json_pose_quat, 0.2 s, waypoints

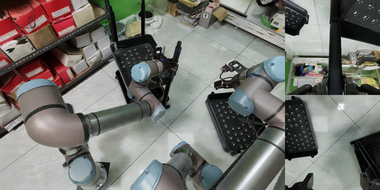R 375 -359 599, 45 1 -89, -2 100 0, 88. L 559 -125 577, 69 -58 -42, 64 77 0, 28. Camera -97 14 1209, 55 3 -83, 6 -100 0
{"right": {"position": [0.375, -0.359, 0.599], "rotation": [0.230, -0.008, 0.973, 0.004], "gripper": 0.088}, "left": {"position": [0.559, -0.125, 0.577], "rotation": [0.505, 0.289, 0.792, -0.183], "gripper": 0.028}}

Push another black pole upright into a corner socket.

{"left": {"position": [0.559, -0.124, 0.564], "rotation": [0.500, 0.286, 0.796, -0.184], "gripper": 0.000}}
